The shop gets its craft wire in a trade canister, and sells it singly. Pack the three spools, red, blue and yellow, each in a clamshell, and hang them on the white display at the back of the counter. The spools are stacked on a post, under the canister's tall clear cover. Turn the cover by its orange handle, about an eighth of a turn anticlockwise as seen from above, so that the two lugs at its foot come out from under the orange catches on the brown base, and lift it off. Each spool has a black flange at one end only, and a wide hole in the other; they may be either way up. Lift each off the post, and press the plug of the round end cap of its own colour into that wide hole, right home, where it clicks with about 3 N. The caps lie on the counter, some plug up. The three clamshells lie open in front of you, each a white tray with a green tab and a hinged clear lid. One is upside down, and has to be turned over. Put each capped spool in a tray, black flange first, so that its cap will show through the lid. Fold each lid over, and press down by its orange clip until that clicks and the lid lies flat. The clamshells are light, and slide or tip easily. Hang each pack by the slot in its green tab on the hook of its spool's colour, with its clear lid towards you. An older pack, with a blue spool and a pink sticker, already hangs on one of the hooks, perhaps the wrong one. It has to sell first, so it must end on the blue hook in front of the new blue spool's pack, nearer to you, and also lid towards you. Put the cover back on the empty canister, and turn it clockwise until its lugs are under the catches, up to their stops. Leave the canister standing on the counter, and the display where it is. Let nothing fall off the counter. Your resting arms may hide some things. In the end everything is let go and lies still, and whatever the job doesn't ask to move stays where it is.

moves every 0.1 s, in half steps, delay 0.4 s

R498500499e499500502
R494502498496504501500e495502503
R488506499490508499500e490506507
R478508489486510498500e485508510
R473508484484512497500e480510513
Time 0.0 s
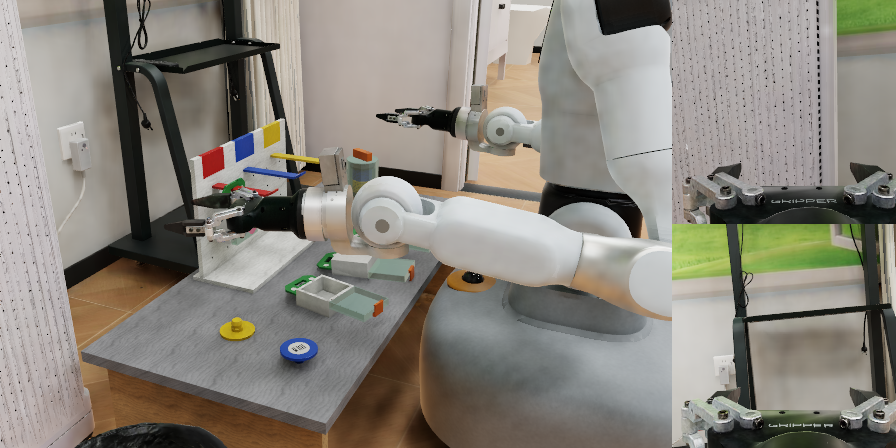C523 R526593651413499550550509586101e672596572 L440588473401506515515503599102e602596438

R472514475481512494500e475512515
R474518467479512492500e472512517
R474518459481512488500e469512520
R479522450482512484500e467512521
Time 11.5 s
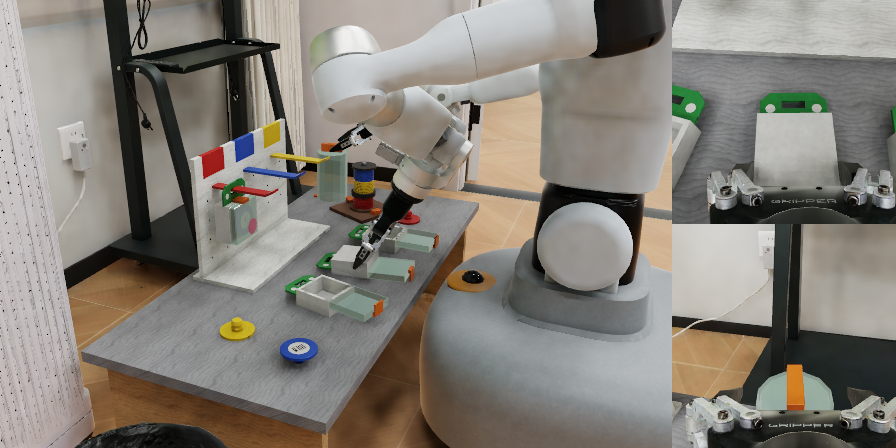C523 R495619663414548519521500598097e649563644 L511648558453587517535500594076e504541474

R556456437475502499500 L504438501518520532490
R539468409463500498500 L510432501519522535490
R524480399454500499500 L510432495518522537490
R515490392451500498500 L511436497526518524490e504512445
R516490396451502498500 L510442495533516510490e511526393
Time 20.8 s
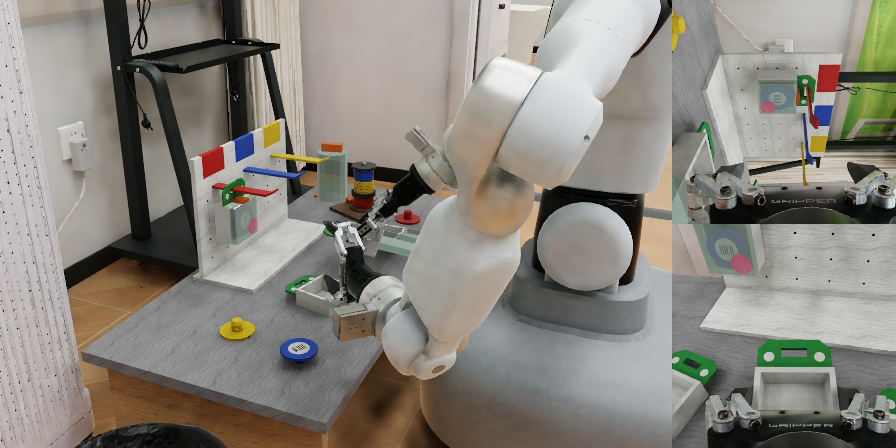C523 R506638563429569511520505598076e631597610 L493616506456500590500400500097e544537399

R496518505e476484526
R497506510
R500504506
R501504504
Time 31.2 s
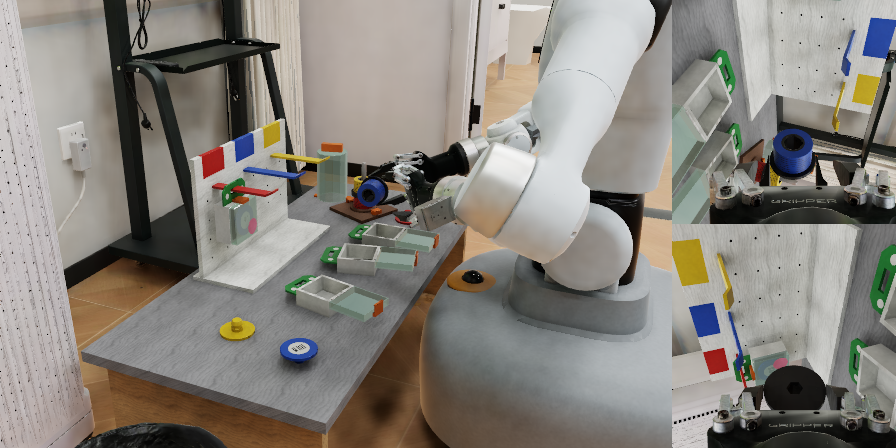C523 R517616574406528479531594486060e661569636 L523611556453528584469406514073e547560407

L466512536
L471510533e503534524
L477508529e508532521
L481508523
L483508524
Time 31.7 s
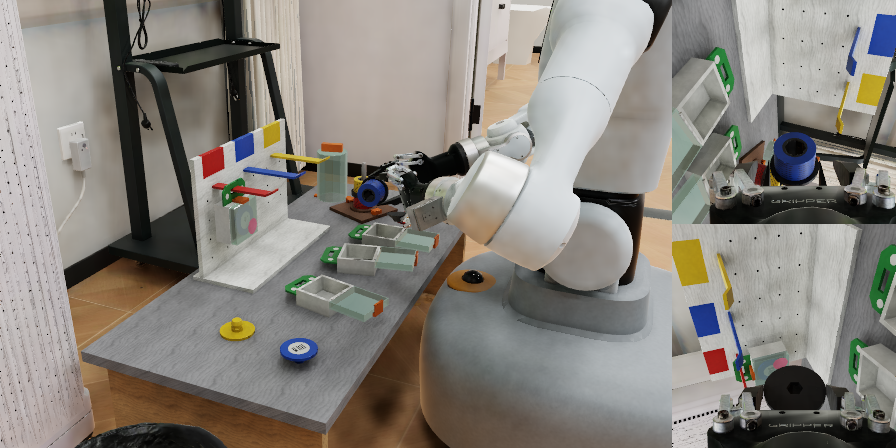C523 R517616574406528479531594486060e661569636 L520613561453528584469406514073e547563410

L489504516
L494498507
hold
L498498501
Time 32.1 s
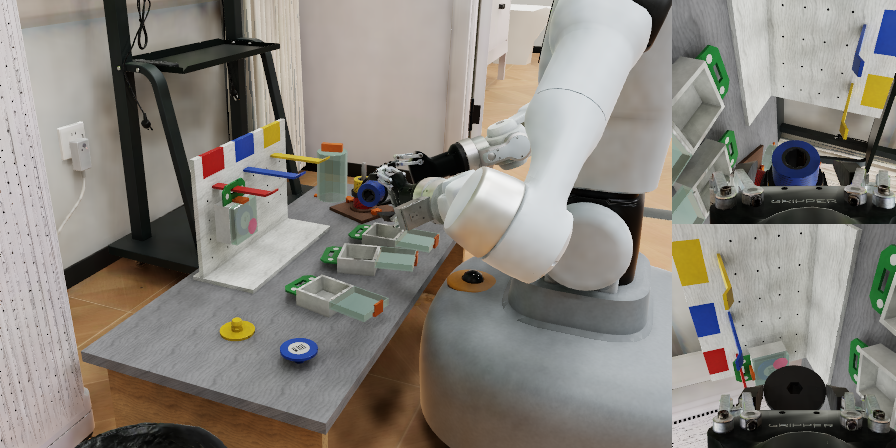C523 R517616574406528479531594486060e661569636 L516615566453528584469406514073e547569414

hold
L498496501
hold
hold
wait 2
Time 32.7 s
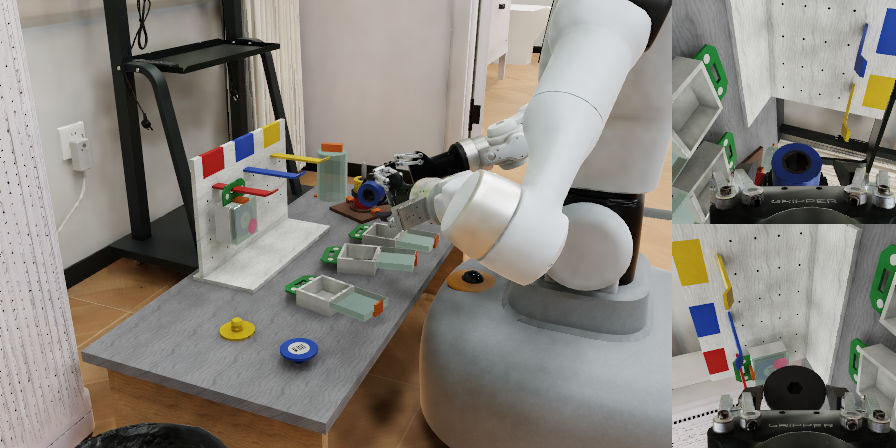C523 R517616574406528479531594486060e661569636 L515616568453528584469406514073e546570416

L500500500500498500462
L500500500500498500462
L502500501500500500473
L500500500500500500488
L500500500500500500488
L500500500500500500488
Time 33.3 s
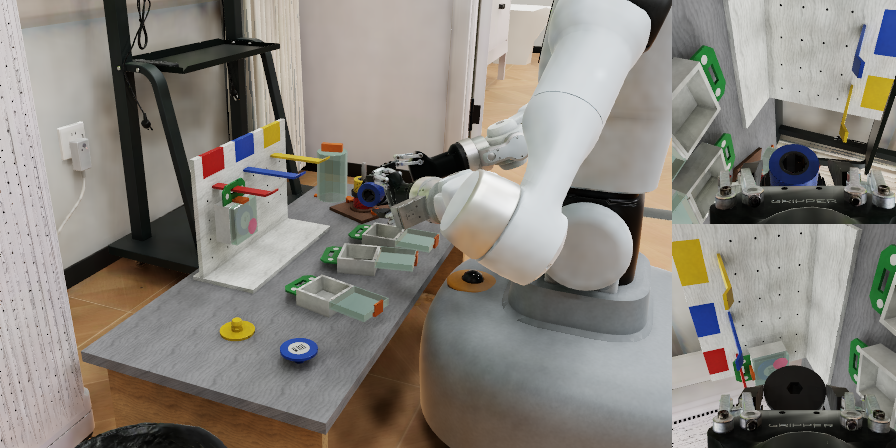C523 R517616574406528479531594486060e661569636 L515615568453528584469406514056e546570416

L500500500
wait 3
R500500500500500500524
R500500500500500500524
R500498500500500500520
R500498500500500500506
hold
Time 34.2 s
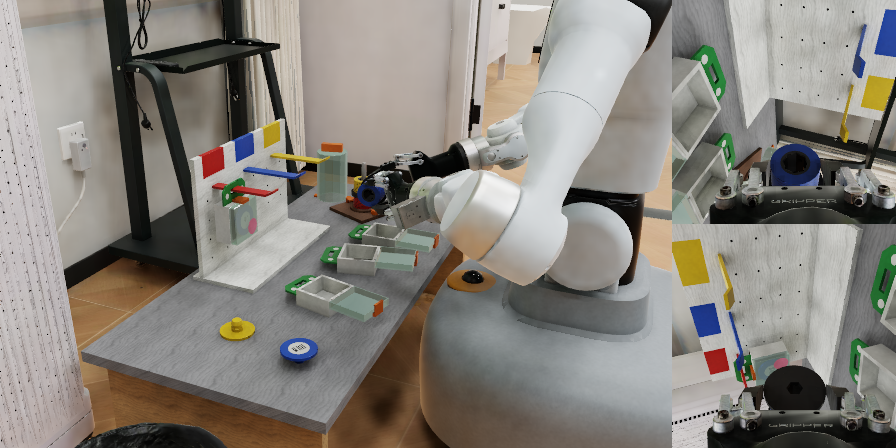C523 R517616574406528479531594486061e661569636 L515615568453528584469406514049e546570416

hold
hold
R519494512 L493502481497504503490
R541490523 L485504464494506507490
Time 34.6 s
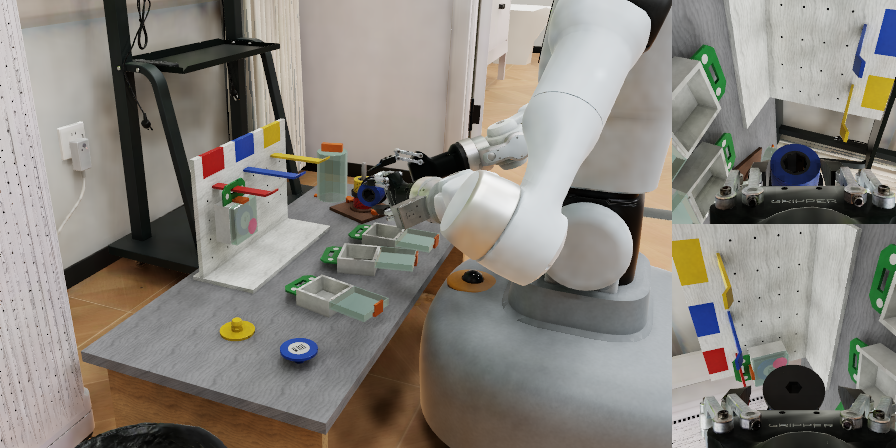C523 R517616573406528479531594486082e661568636 L515615568453528584469406514049e546569416

R563490548513496500500 L479508467487512517490
R574488568523492499500 L487510481480520525490
R549496575537488496500 L490516491474524530490
R521506569545484495500 L492518493472526531490
R502506565549482496500 L492516498474526532490
R497508568551484496500 L490516497474526530490e485484500
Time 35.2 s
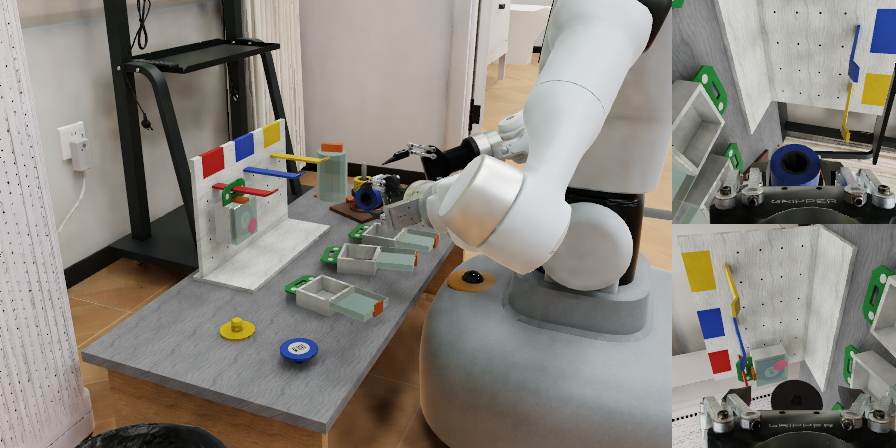C523 R526614580407529479531595491082e665558641 L513616563457529585478405522049e545564412

R494508569551484498500 L492518498474526530490e487488500
R495508567549484498500 L487514496474524532490
R496510570549486496500 L488514497474524532490
R496510570549486496500 L492514498474524530490
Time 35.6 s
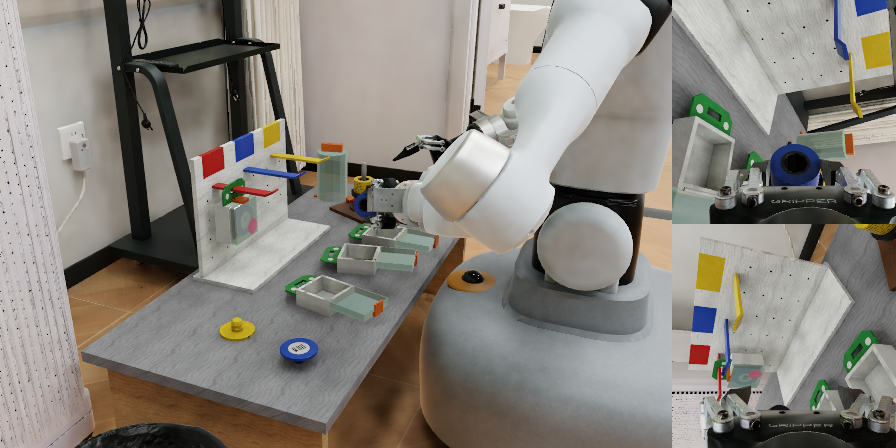C523 R531615593410539479533591525082e666541648 L513620563466537587506409541048e540558412

R494508569549484498500 L494516498474526530490
R494508569549484498500 L494514500474526530490
R496510572549486496500 L491514502474526530490
R496510570547486495500 L493512502476526531490
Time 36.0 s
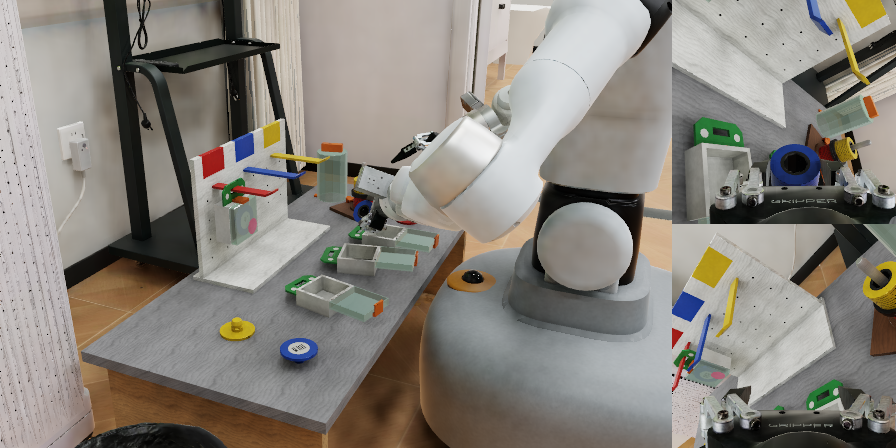C523 R531618606413548484530575559082e665534650 L512623562473546584534423553048e536555413

R494508569547484497500 L493514502476526533490e484502518
R494508569549484498500 L496516501474526530490e484506520
R496510570549486498500 L495512503476524531490
R497510566547486497500 L491510503476524531490
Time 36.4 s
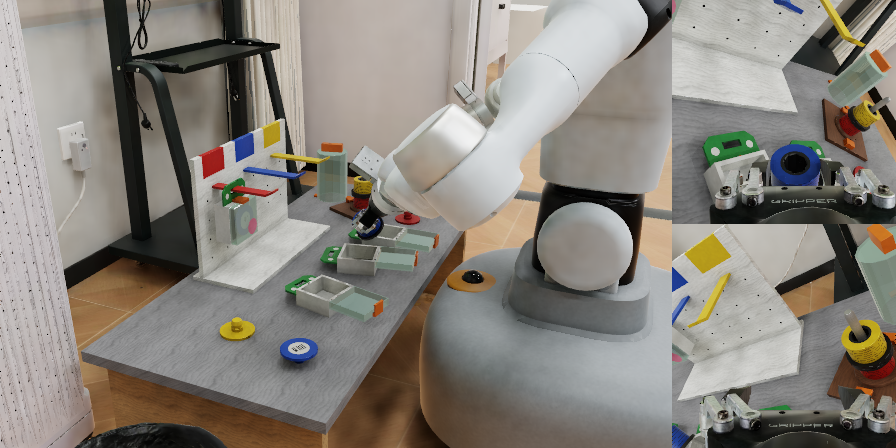C523 R530620618416554492523549584082e664530651 L512626562478556580560444557048e532553415

R501510554537490496500 L499512504475526528490
R500508544528494496500 L497510503476526531490
R500506523515496498500 L497508503483520524490
R500502508 L501508502487514517490
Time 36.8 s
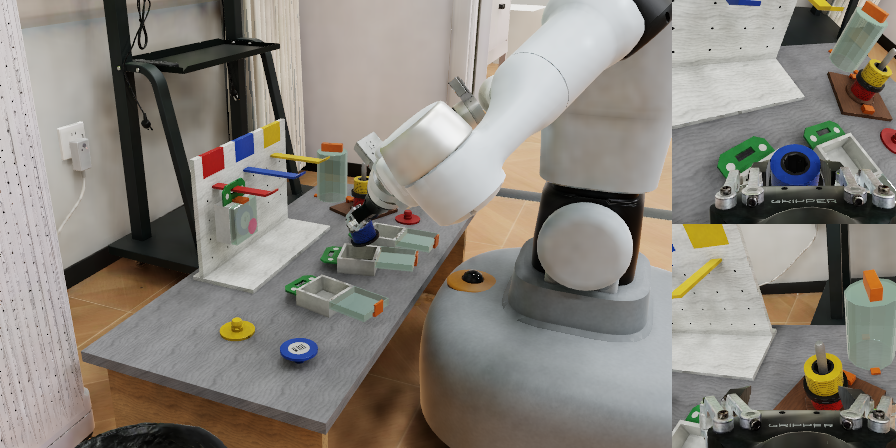C523 R529622631418557501513517598082e664529651 L511630562478565572581470551048e528554419

L499504502493508508490
hold
hold
hold
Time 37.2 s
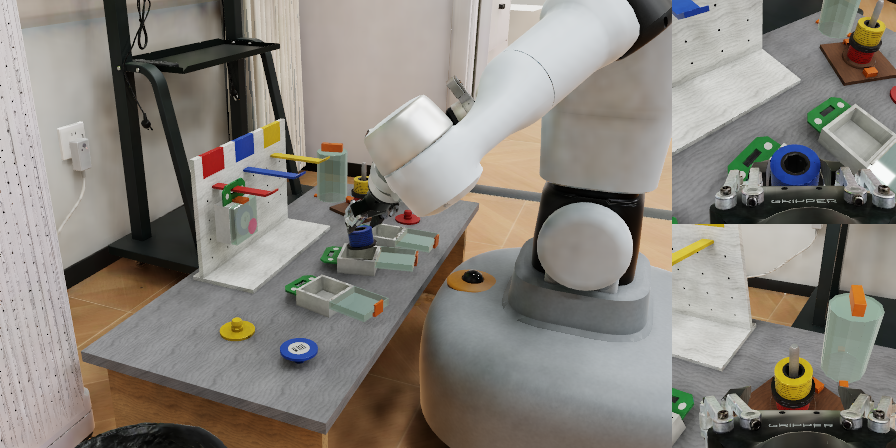C523 R529623638418557507508500600082e664529651 L511632562477572566591493540048e524553424

hold
hold
hold
hold
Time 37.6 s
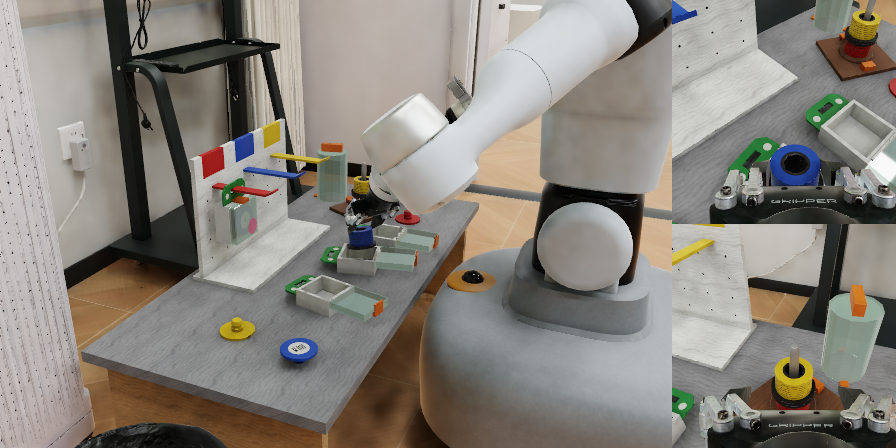C523 R529623638418557507508500600082e663530651 L511632562477572565593496538048e523553425

R485512502500500500491 L499508502498498501490
R470522504500500500491 L499518502
R455528503498502499493 L503520503
R448528506 L502522499e489492509
R453522505 L500516506e485490514
R461520505 L495510509
R468518503 L496512507
R472518502 L497516503
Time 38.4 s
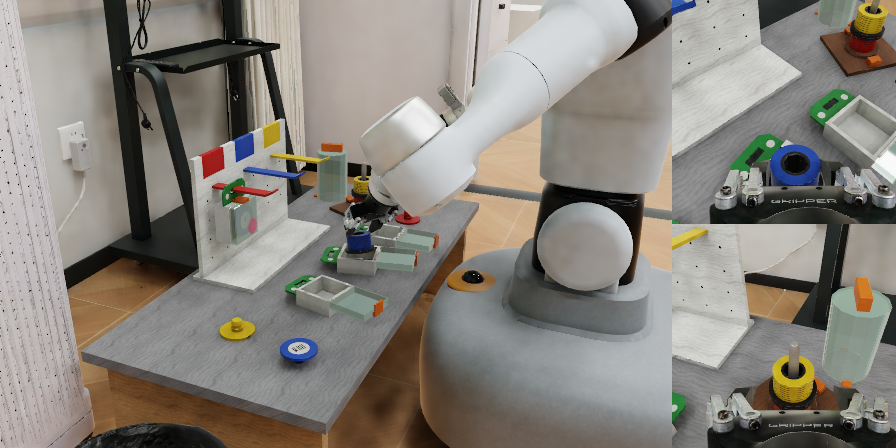C523 R524628638419558507508500600074e661538651 L510635562475573564592497539048e523554427

R483512501 L502512501
R492504500 L504514499
L505518497e495496503
L506520495502500501490e496494501
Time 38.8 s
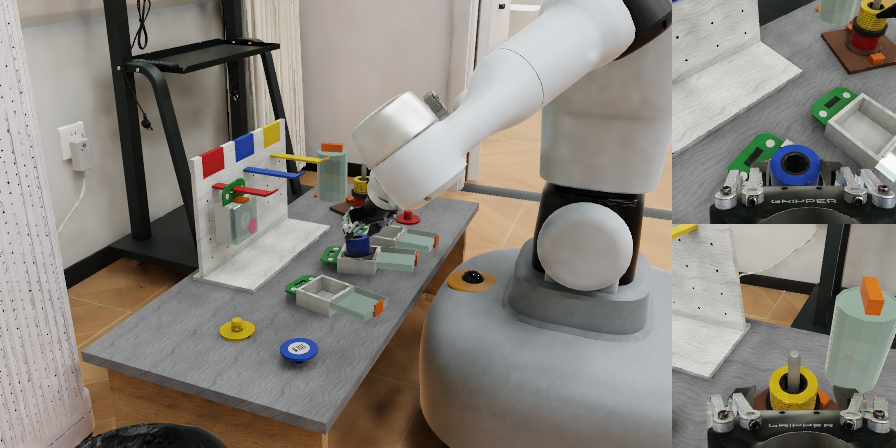C523 R516632639419558507509500600074e657547649 L509638564475573564592497539048e521553429

L504514495507502504490
L506512493512502508490
L505514489507498504490
L508516488508498502490
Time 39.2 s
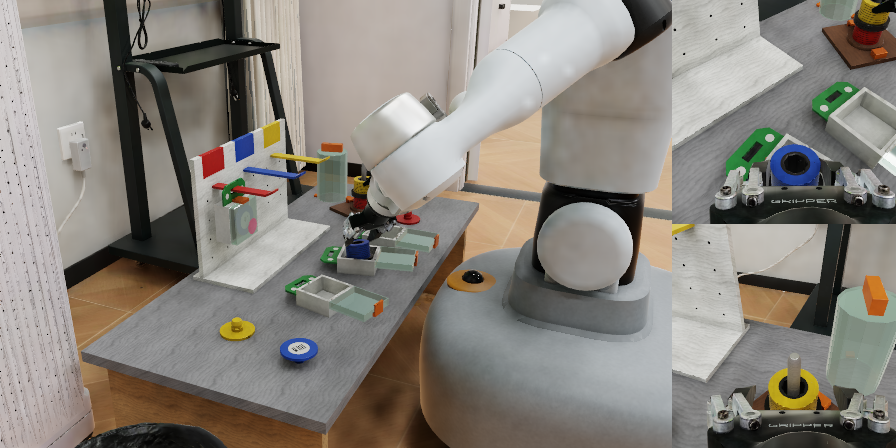C523 R515633639419558507509500600074e656550649 L510640563475573564592497539048e521554429

L504508495513500506490
L505516491512500508490
L504514495512500508490
L502512494507498504490
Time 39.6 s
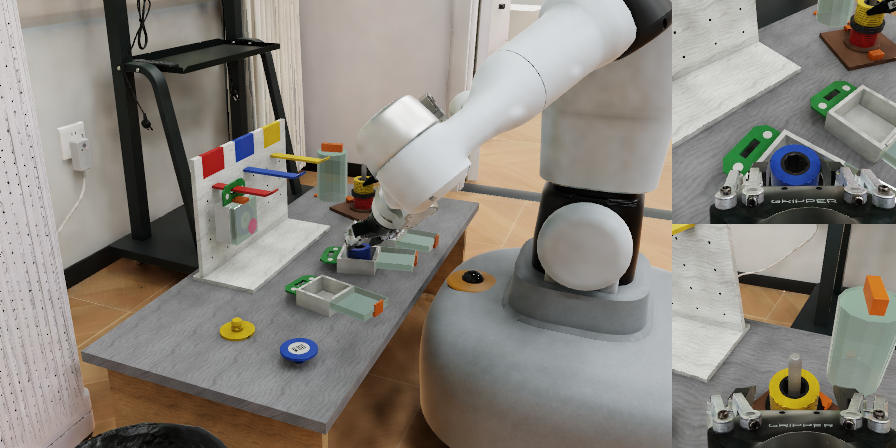C523 R515633639419558507509500600074e656550649 L510642563472566569593499538048e522554428

L502510492
L501502496
hold
hold
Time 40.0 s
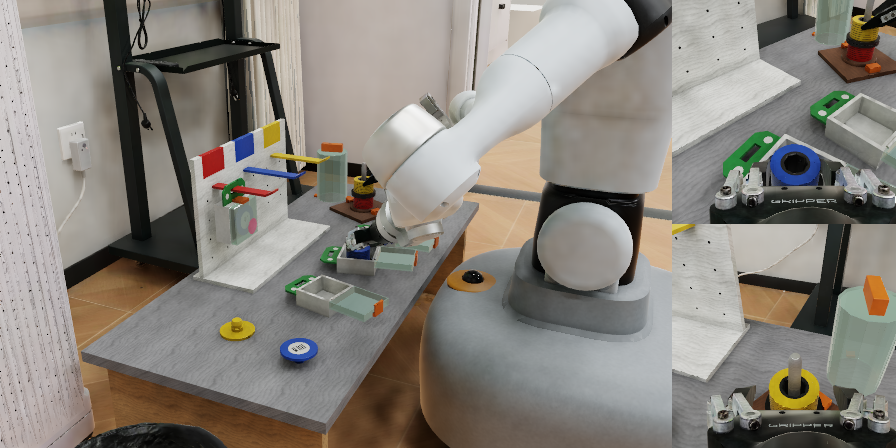C523 R515633639419558507509500600074e656550649 L510643563469558575593501538048e524556426

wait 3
R500500500500500500461 L500502500500500500514
R500500500500500500461 L500502500500500500510
R500500500500500500471 L500500500500500500508
R500500500500500500487
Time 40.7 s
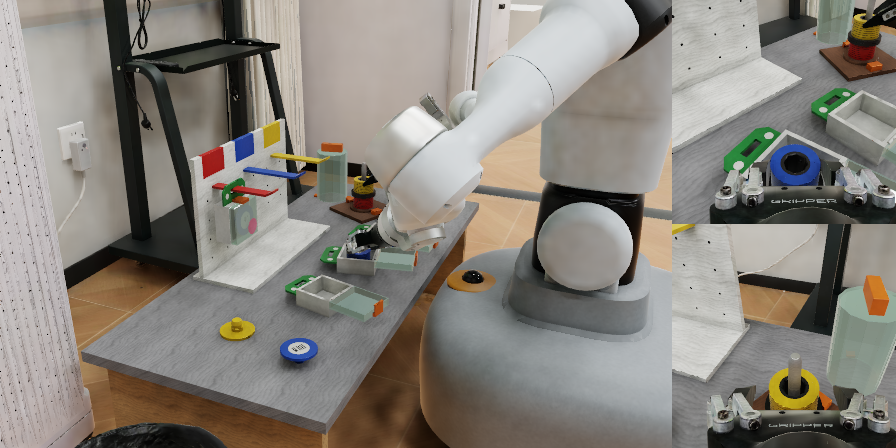C523 R515633639419558507509500600074e656550649 L510643563468558575592501538048e525556425

R500500500500500500487
R500500500500500500487
R500488500 L505480491
R500474500 L508458481
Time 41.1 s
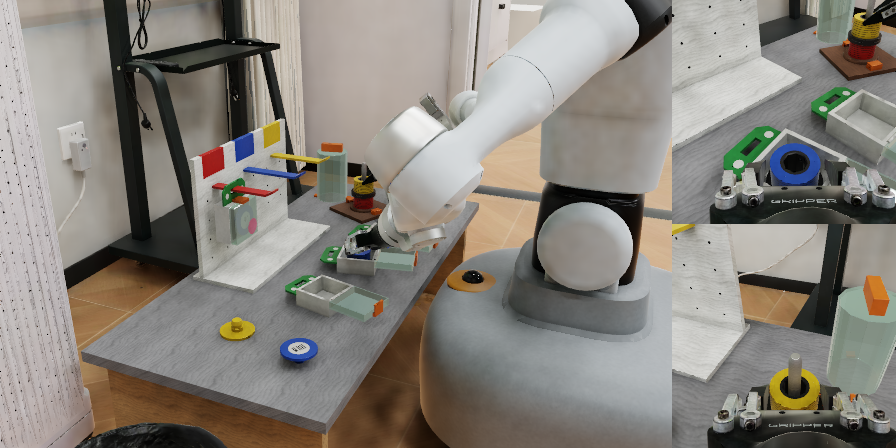C523 R515633639419558507509500600048e656549649 L510644562468558575592501538058e525556425

R499444502 L504448451500496500500
R499426502 L497448426500492500500
R498414501 L486472398500486500500
R498414501 L482492384502482499500
R497426497 L483508372501480498500e563448427
R497440495502498501490 L484510370498480499500e563446435
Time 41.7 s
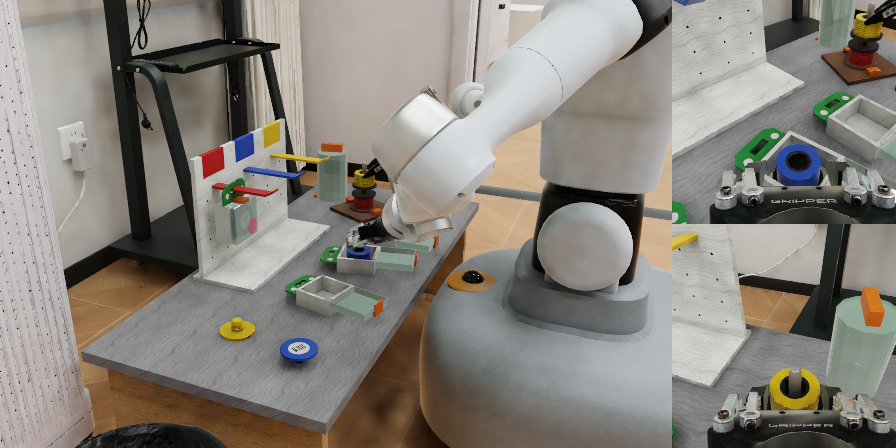C523 R515627639419559507509501600048e657546650 L511637555467558574592501540058e528550418

R501464482502494499490 L481508373498478499500
R504480472502492499490 L479508373501478498500
R512502439502488494490 L481508373501480498500
R517512413503484490490 L481512367498480499500
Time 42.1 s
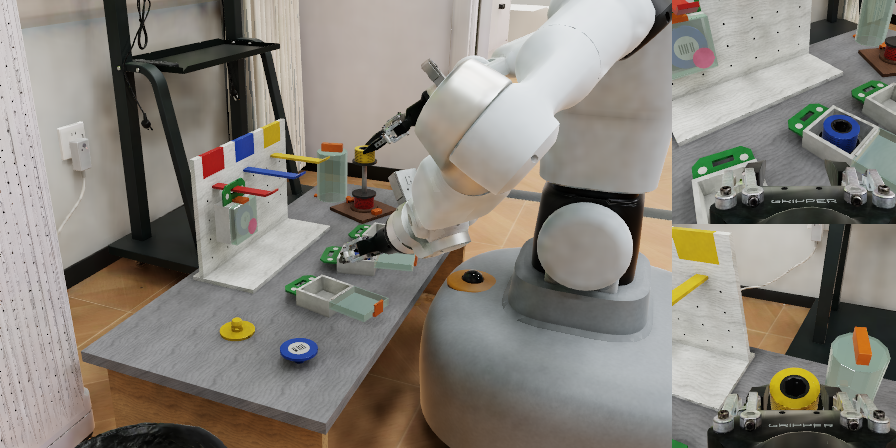C523 R515612638419558507509501600048e659538652 L506635531457557570586501552058e538538404

R521526387501480490490 L478512369498480499500
R521536379500478487490 L479514367497478497500
R523554380500478487490 L478512370496478499500
R519560387501478490490 L480510375498480499500
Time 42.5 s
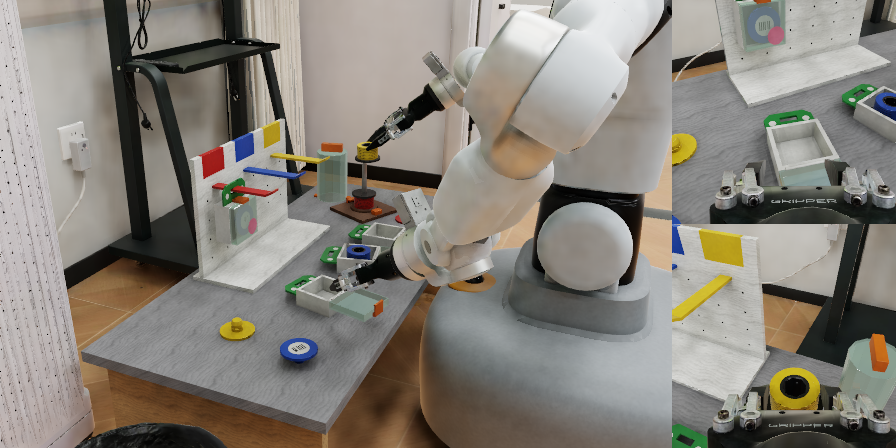C523 R517610630421561503502499600048e659537652 L502635506447556564577500564058e548526395

R521572394500480487490 L485510402498486499500
R520574397500482487490 L488510426498490499500
R514558423500486492490 L496504465
R512544445500490494490 L500504485
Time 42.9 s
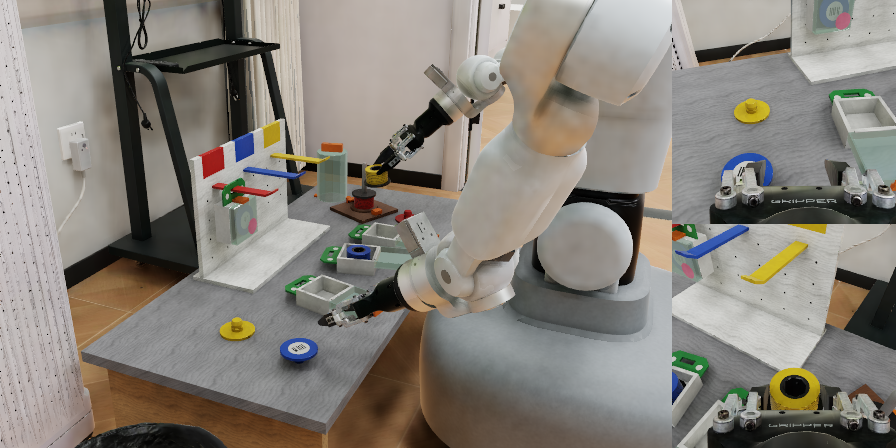C523 R521619608427568493487497599048e656545651 L497636481439557555567500575058e554516391

R505522476e482504503
R502508492e488494507
R499500504
R501502504
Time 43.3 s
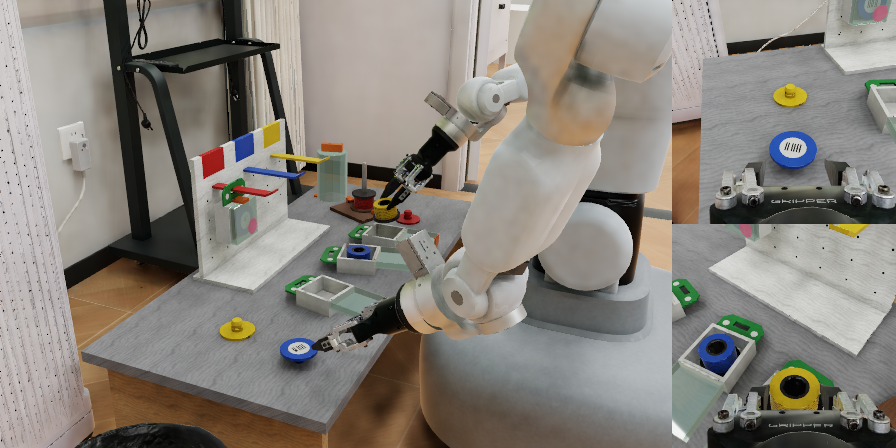C523 R525631590433573485476498597048e650556648 L495637469435557551562501578058e556512391

hold
hold
hold
hold
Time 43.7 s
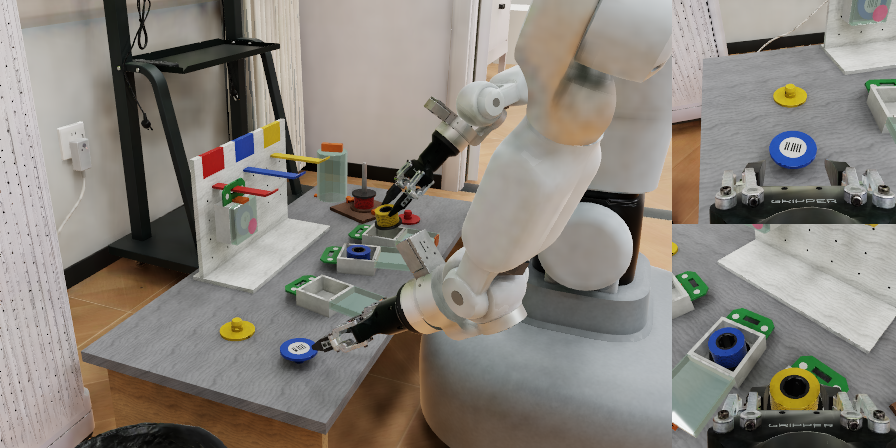C523 R525633588434574484474498597048e648556648 L495637469436557551562501578058e556512391

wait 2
R500510500 L487510509500500500527
R498518499 L476520518500500500527
R499522498 L462526529500500500519
R501520496 L456530531499500502505
R497516495e486496506 L460524528
R492512493e479496506 L469520522
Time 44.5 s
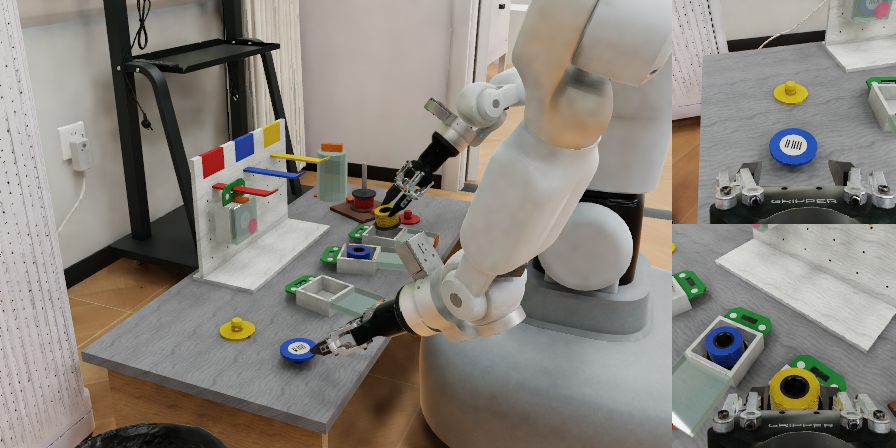C523 R525634589434573484475498597048e648556648 L494639470436558550562500579073e555514391

R490512497 L472516517
R494514498 L472514517
R501512498 L480508511
R502516499499500502490 L490500505
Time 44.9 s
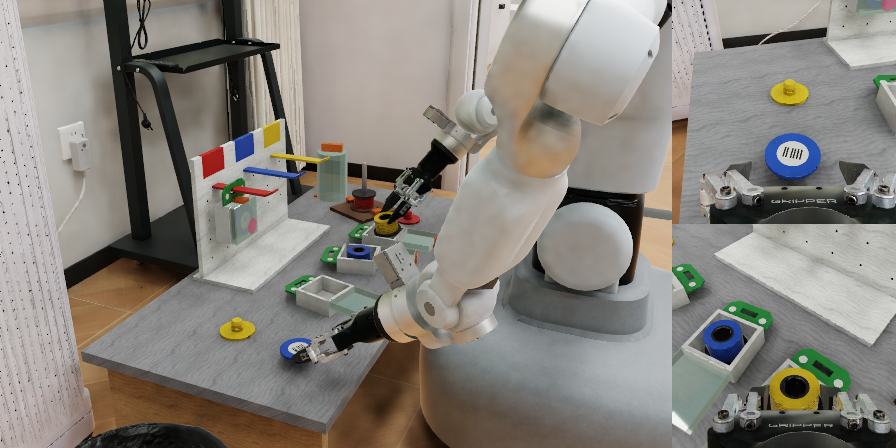C523 R524638588434574484475498597048e647557648 L488645475436558551562500578084e551521393

R504518499499500504490e496492505 L495498503
R507520498e494490507 L495498503
R507514504498500508490 L495498503
R507512504494500513490 L495498503
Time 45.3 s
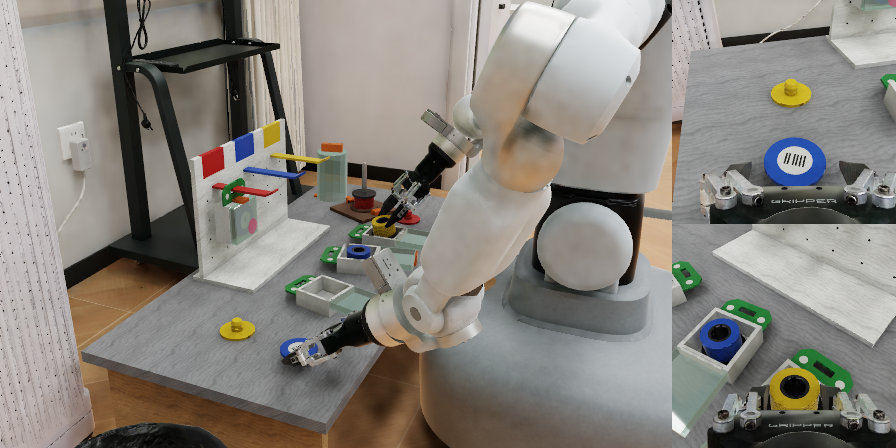C523 R523640588434573484475498597048e645557648 L484648477436558550562501578084e548525394

R513516504496500505490 L498498501
R510514503498502508490
R504508501495500515490
R510516501494500513490
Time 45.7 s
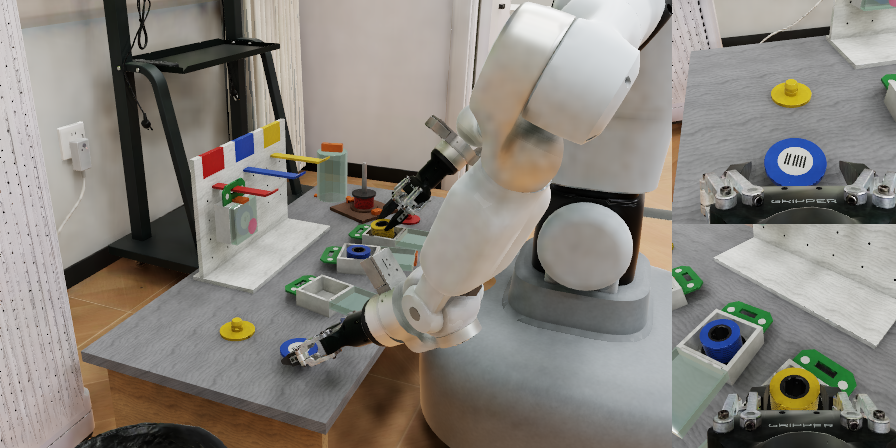C523 R523642588429569482475499597048e645556649 L484648477436558550562501578084e548525394

R508516502494500513490
R504510499496500507490
R506510502
hold
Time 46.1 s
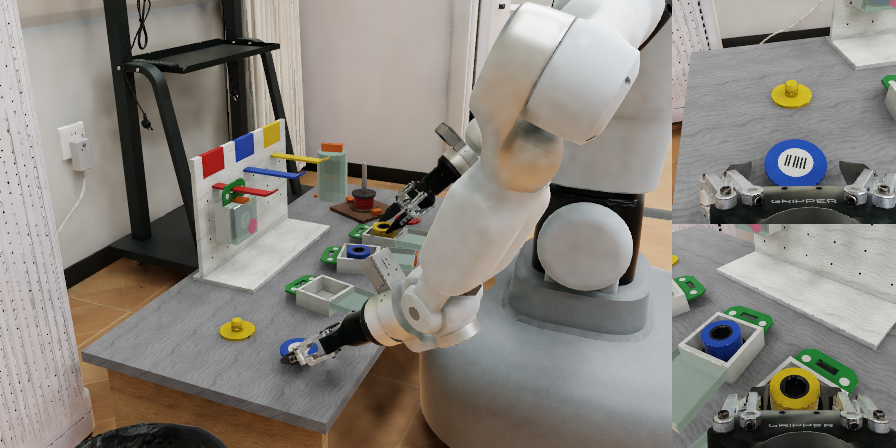C523 R524643588424561480475500597048e648556649 L484648478436557550562501578084e548525394

hold
hold
hold
hold
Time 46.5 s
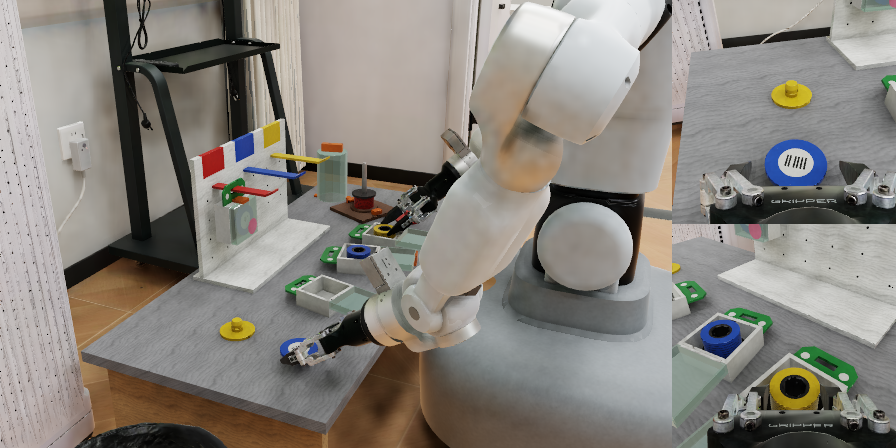C523 R525644588421557479475501597048e649556648 L484648478436557550562501578084e548525394

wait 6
R500502500500500500514 L500500500500500500462
R501502498500500500509 L500500500500500500462
R501502498500500500506 L500500500500500500472
R499496498 L500500500500500500488
R498496499 L500500500500500500488
R498496499 L500500500500500500488
R508476502 L500478500
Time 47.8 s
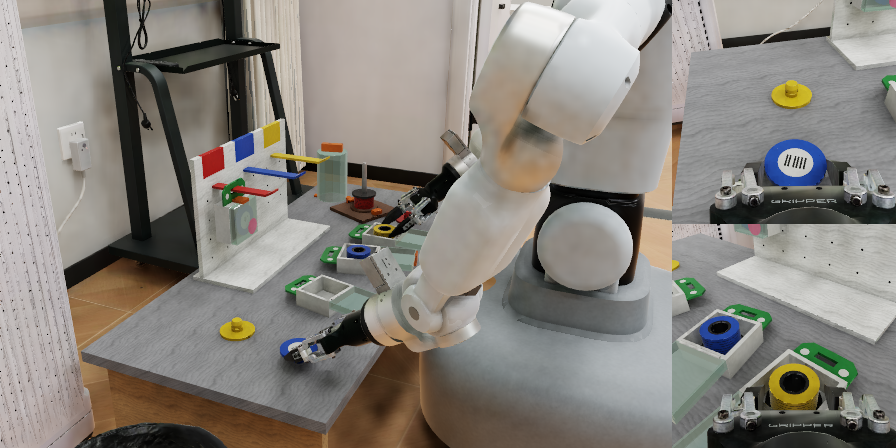C523 R525645588421558479475501597057e650556648 L484648478436557550562501578059e549525394

R517458505 L500454500
R521446529501504502500 L498440506
R520446552502510501500 L502440513
R512464587500516500500 L510458536502506499490
R501478611499520502500 L514476552502510501490
R497492630502524501500 L523488584502514501490
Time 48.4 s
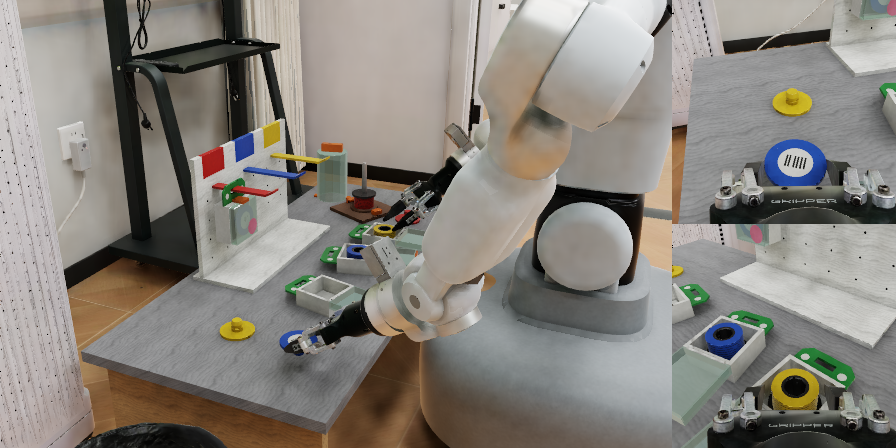C523 R527640589421558479475501597057e652552649 L484642477436558550562501578059e550522393

R498492635504526499500 L533494608502518501490
R497492630504524499500 L538494626502520499490
R496490628502524501500 L539496624502520499490
R495492601502518501500 L539492628502522501490
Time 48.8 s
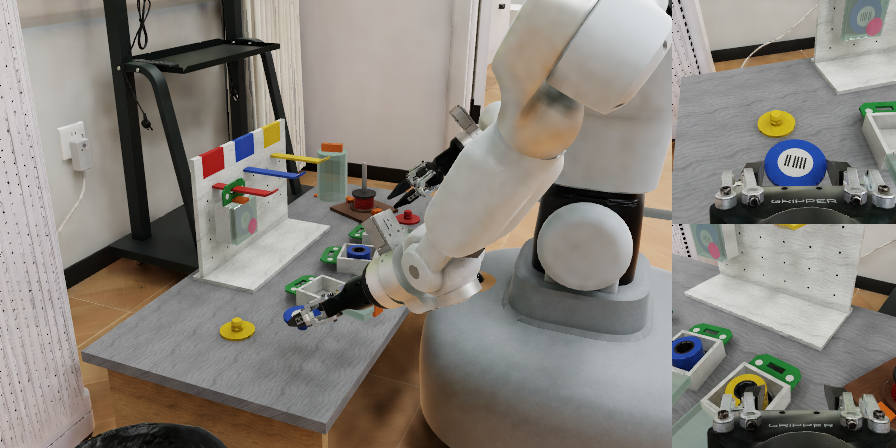C523 R529634607419557489487502599057e657541652 L486636485438558553565501576059e552519392

R496492576502514501500 L538494626502522501490
R497494539501506502500 L537492628502522501490e471572533
R497494516 L536494625502520501490e474576538
R499498504 L539496624502520499490
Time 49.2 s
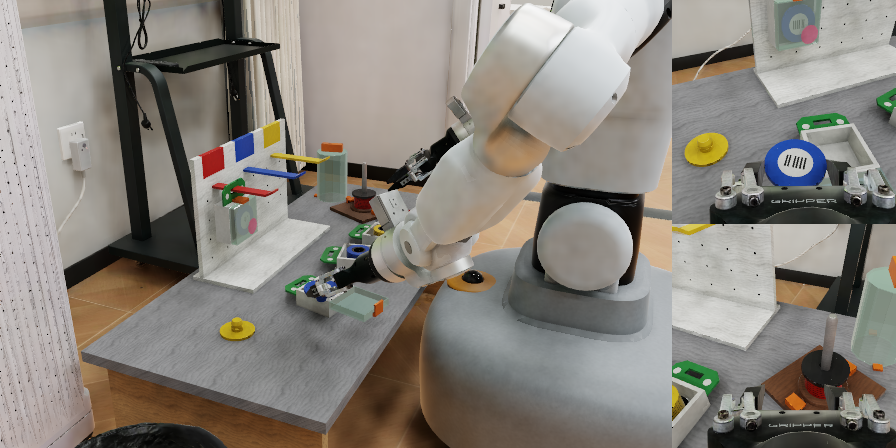C523 R529633631419558503504501600057e659535652 L493635508446558561575501566059e546528396

L541498624502520501490
L533494620502520501490
L533496616502520501490
L522496588502514501490e481554551
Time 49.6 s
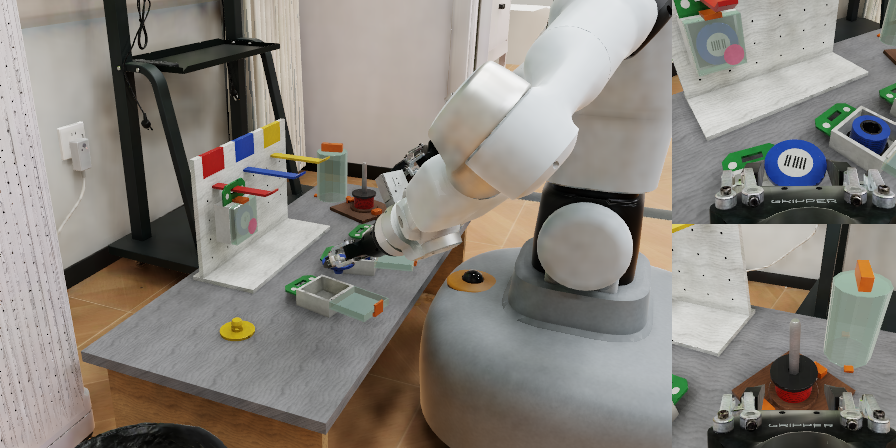C523 R529632637418557506508500600057e660534652 L501635533456558569585501553059e539542404

L518498566500510500490e491542539
L507502531
L503502511
hold
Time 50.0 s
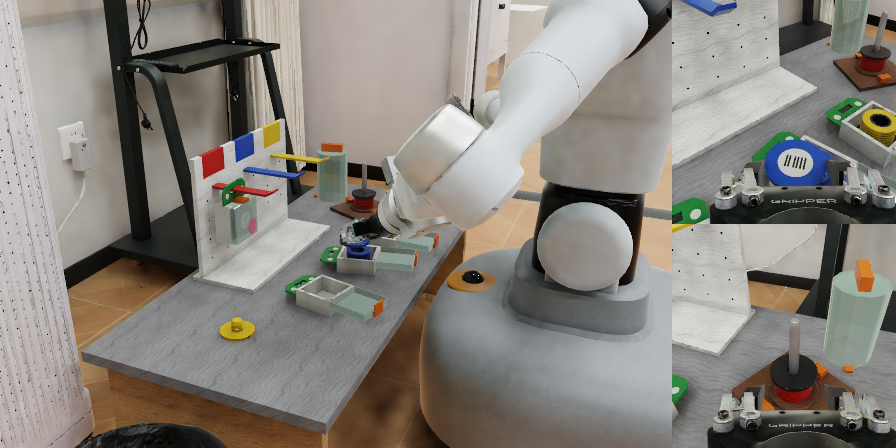C523 R529632638418557506508500600057e660534652 L508634556466557574591501541059e532554415

hold
hold
R485510502500500500527 L502514501
R470520502500502500527 L502526501
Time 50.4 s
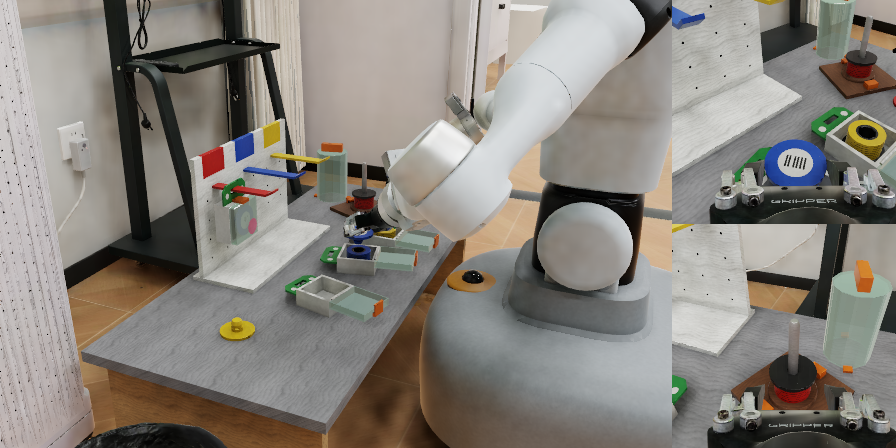C523 R529632638418557506508500600057e660534652 L510634562468558575592501538059e531558419

R458526500500502500519 L504532499
R460526501500500500505 L505530497
R465520504 L504524499
R472516504 L504526499
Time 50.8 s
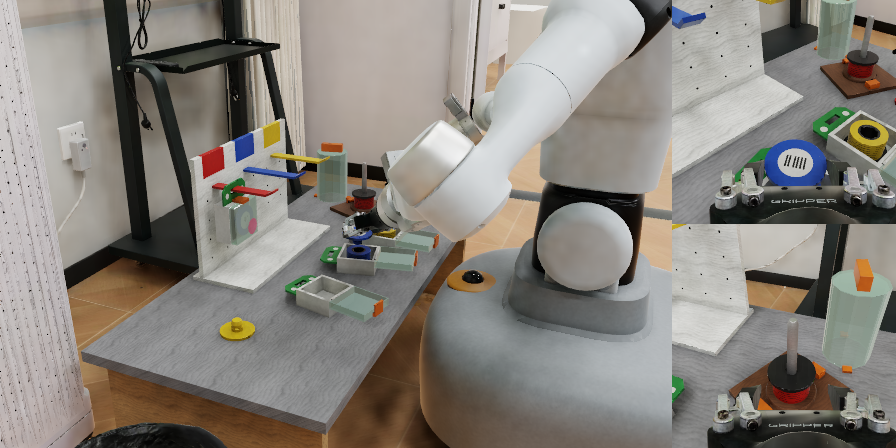C523 R527634638418557507508500600071e659536652 L510635562468557576592501538059e531559420

R475514501 L504526499
R480512498 L505524497
R488508499 L503520497
R490506499 L503512497
